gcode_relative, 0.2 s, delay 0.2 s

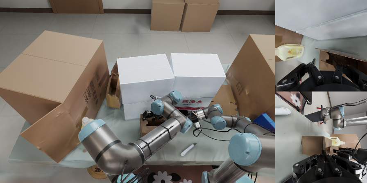R 392 14 158, -12 89 -44, -6 43 90, 2. L 399 191 195, -3 46 -89, 14 -88 -46, 70. Camera -155 259 1239, 61 0 -80, 1 -100 0

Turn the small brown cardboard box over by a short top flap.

T1 G91 G1 X0.0 Y0.0 Z0.0 A0.0 B0.0 C0.0 S0.0
T2 G91 G1 X0.4 Y7.0 Z-12.6 A0.2 B-0.2 C0.1 S70.3
